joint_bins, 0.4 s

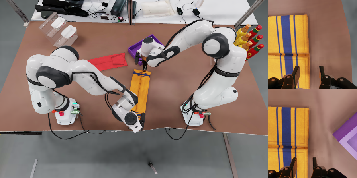R joints 7 30 38 -125 -25 142 -19, 361 -133 40, -8 0 -100, 99 -13 -8, 32. L joints -66 32 -38 -123 42 140 -35, -111 -13 42, 11 -1 -99, -98 15 -11, 36. Camera -245 -20 1088, 36 -1 -93, 1 -100 1

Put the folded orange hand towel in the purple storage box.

127 129 129 128 127 128 128 96 128 127 128 127 130 130 126 107
